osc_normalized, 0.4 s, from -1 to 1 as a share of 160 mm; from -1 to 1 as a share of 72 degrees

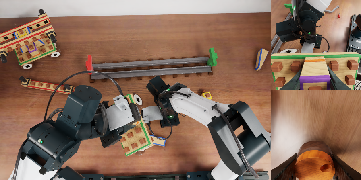R 236 -93 22, -4 -3 -100, 99 12 -4, 51. L 170 47 289, 24 -69 -68, -94 -34 1, 31. Camera 31 29 898, 35 0 -94, -3 -100 -1

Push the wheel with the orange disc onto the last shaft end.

[-0.433, -0.135, 0.366, 0.206, 0.267, 0.007, 0.80, 0.000, 0.000, 0.000, 0.000, 0.000, 0.000, 1.00]
